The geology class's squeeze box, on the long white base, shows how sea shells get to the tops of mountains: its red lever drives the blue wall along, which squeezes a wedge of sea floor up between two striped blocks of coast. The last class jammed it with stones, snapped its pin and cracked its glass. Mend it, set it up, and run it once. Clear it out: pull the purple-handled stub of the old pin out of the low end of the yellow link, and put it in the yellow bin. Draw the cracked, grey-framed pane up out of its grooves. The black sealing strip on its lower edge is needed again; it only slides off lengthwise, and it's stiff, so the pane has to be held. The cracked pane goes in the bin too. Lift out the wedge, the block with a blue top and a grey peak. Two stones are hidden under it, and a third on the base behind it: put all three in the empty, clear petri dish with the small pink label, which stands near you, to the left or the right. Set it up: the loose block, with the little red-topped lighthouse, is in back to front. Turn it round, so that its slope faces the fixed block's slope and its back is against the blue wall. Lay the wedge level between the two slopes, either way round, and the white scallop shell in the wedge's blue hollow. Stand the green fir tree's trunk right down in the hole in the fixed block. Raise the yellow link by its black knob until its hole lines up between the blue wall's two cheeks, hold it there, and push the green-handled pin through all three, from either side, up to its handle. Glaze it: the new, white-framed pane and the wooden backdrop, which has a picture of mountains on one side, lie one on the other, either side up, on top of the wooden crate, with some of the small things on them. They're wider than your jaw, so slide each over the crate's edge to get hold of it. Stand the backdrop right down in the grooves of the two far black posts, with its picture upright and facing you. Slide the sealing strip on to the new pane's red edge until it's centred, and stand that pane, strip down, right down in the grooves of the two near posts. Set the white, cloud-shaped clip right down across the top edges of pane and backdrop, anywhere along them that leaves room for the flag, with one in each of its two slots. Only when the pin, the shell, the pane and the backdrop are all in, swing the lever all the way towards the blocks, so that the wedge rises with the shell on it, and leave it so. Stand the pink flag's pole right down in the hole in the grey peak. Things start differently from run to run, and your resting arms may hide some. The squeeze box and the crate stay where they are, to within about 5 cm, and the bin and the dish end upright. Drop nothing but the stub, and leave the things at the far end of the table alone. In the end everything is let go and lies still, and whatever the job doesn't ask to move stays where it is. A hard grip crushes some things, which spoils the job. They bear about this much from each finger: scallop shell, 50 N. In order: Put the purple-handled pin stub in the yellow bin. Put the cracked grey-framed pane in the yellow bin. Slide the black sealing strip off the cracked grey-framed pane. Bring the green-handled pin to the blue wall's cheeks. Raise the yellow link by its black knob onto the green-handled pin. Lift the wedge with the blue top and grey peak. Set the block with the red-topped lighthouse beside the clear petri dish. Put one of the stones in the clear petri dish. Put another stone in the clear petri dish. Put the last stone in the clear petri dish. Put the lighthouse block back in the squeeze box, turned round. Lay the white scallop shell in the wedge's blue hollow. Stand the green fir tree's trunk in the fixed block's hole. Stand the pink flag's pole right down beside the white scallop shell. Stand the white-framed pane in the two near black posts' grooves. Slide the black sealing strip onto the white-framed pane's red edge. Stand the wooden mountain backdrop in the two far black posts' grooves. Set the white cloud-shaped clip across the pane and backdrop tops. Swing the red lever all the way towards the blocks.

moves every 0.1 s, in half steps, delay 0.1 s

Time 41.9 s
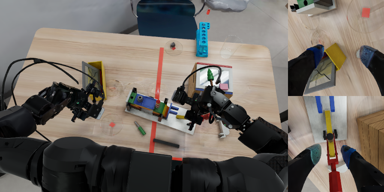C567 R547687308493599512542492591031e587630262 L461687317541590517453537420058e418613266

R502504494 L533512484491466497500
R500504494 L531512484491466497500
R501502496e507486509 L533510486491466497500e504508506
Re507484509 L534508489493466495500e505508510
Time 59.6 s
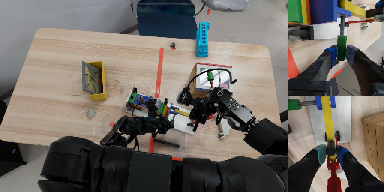C567 R548691307484598509543499590014e589628260 L530696300575564518566430473014e458652248

R498502495 L503500514
R499502496 L504500512
R499502496 L504500512
R499502497 L504500512e497500520
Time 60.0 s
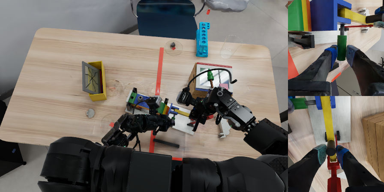C567 R548691307484598509543499590014e589628260 L530696302575564519566430473014e459653250

L503500510e493500519
L505498508
L507498509
L504500508
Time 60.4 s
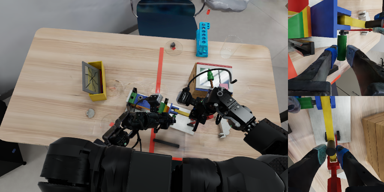C567 R548691307484598509543499590014e589628260 L531696304575564519566430474014e459653253

L502500507
L501500504
hold
hold
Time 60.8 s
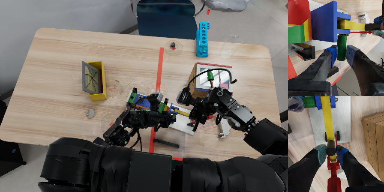C567 R548691307484598509543499590014e589628260 L532696305575564519566430474014e459653254

hold
L501500504
L504500508
L502500507
hold
L500500500
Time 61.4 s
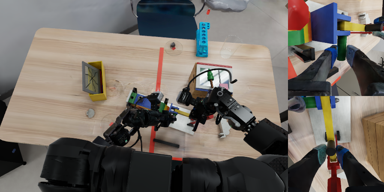C567 R548691307484598508543499590014e589628260 L532696306575564518566430474014e460653255

hold
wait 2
R501500498499500502514 L500500500500500500514
R501500498499500502512 L499500502500500500513
R501500503500500500507 L500500500500500500510
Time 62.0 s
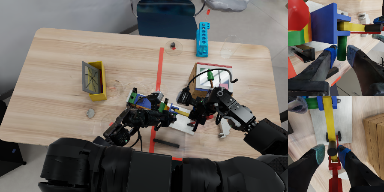C567 R548691307483598508543500590022e589628260 L532696306575564519566430474020e460653255

hold
hold
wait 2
R503488499 L489492496
R505478498 L479486494
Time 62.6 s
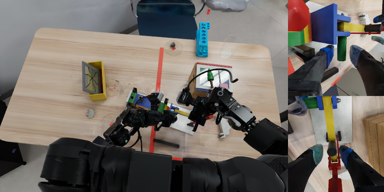C567 R548691306483598507543501590025e589628260 L532695306575563519566430473026e459653254

R499460504504502501500 L460474492503500503500
R492448510505502504500 L443470488508500507500
R465452521507498511516 L445472487517504511500
R445462529508496513516 L448480485523508513500
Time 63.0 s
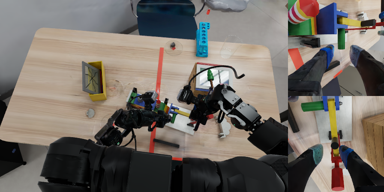C567 R547684306481598508542501591029e590626260 L525690304573564521568433469026e453651251

R455478520507498511509 L467488490516506508500
R451486523507498511500 L471492492516506510500
R442492530508500513500 L467492492523506513500
R436490530507498515500e476510530 L465494490521506512500
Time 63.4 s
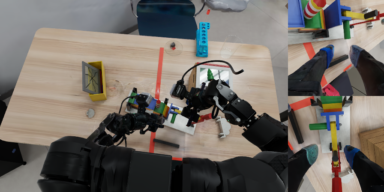C567 R537680310473596510540501592041e587627264 L517688303569567527571443458026e446648248

R440492529508498513500e475508527 L468492484519508511500
R437496528508496513500 L466490488523508513500
R434500519503496514500 L467494486521508512500
R438508518504496512500 L466492488521508512500
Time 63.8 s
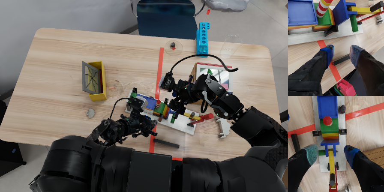C567 R525678317462591516539500592041e582630269 L511686301565568535573457447026e440644244

R435516521506494513500 L462492488522508515500
R440518514504494512500 L467492490521506514500
R448524509502496511500 L468492488519506511500
R455528507503496510500 L470492489519506511500
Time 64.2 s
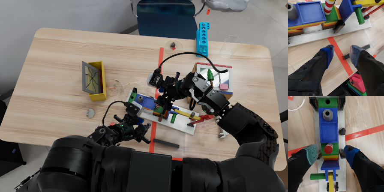C567 R513679322453586520537499593041e575633273 L504684299561567543574473438026e434639241

R461530503500496506500 L470494489517506512500
R470522500500496506500 L479494492512504507500
R479518499 L478494496512504507500
R486518497499496502500 L476496496514504509500
